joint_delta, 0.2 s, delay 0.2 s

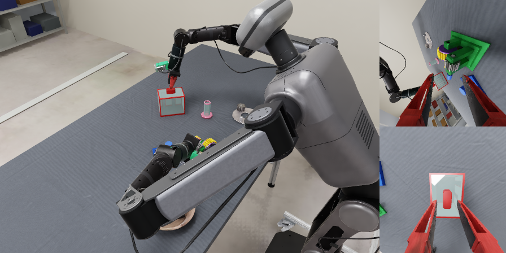R joints 37 158 -118 -2 -72 -4, 621 -202 161, 18 18 -97, 70 -72 0, 39. L joints -9 120 -46 27 25 111, 303 95 136, 12 -83 -55, 16 56 -81, 51. Camera -140 808 906, 42 -66 -63, -84 -54 0

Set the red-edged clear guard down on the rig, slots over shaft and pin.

R476511471491520483501 L500500500500500500501
